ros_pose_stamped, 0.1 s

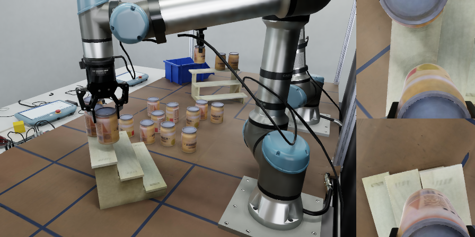R 599 -414 295, 0 0 -100, 52 -86 0, 64. L 476 510 266, 0 0 -100, -59 -81 0, 64. Camera -47 1052 593, 43 -80 -41, -88 -47 0
right_pose: {position: {x: 0.5988, y: -0.4140, z: 0.2955}, orientation: {x: -0.964, y: -0.268, z: 0.001, w: 0.001}}
right_gripper: {position: 0.0639}
left_pose: {position: {x: 0.4759, y: 0.5103, z: 0.2660}, orientation: {x: 0.951, y: -0.309, z: 0.000, w: 0.000}}
left_gripper: {position: 0.0637}

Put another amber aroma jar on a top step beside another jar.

right_pose: {position: {x: 0.5925, y: -0.4331, z: 0.2865}, orientation: {x: -0.986, y: -0.166, z: 0.001, w: 0.001}}
right_gripper: {position: 0.0241}
left_pose: {position: {x: 0.4848, y: 0.5114, z: 0.2640}, orientation: {x: 0.951, y: -0.310, z: 0.001, w: -0.001}}
left_gripper: {position: 0.0237}
